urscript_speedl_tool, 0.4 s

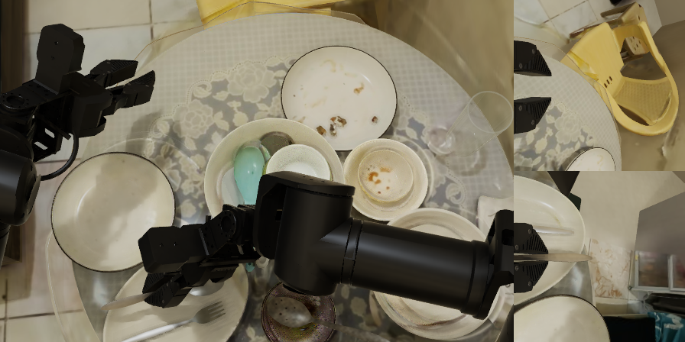R -156 890 91, -59 76 -29, -32 11 94, 9. L -183 796 412, 40 67 63, 84 0 -53, 27. Camera 954, 0 95 31, 100 0 0

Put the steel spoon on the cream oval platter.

speedl(in_tool([-0.028, -0.007, 0.036, 0.02, -0.02, -0.03]), a=5) # right
rq_move(255) # right
speedl(in_tool([0.000, 0.000, 0.000, 0.00, 0.00, 0.00]), a=5) # left
rq_move(194) # left
